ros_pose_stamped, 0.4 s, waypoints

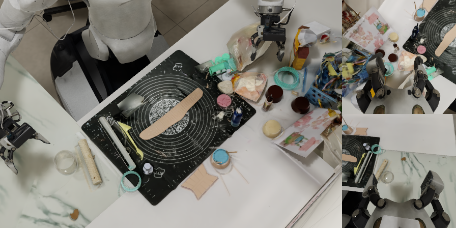R 355 -451 204, 75 31 -59, 38 -92 1, 120. L 370 358 204, 66 -35 -67, -56 -82 -13, 78. Camera 952 -301 1424, -40 21 -89, 46 89 0
right_pose: {position: {x: 0.3554, y: -0.4507, z: 0.2042}, orientation: {x: -0.873, y: -0.176, z: -0.447, w: 0.085}}
right_gripper: {position: 0.1202}
left_pose: {position: {x: 0.3695, y: 0.3583, z: 0.2043}, orientation: {x: 0.864, y: -0.296, z: 0.401, w: 0.065}}
left_gripper: {position: 0.0775}

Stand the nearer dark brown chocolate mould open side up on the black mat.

left_pose: {position: {x: 0.3851, y: 0.3859, z: 0.1718}, orientation: {x: 0.811, y: -0.494, z: 0.308, w: 0.064}}
left_gripper: {position: 0.0772}
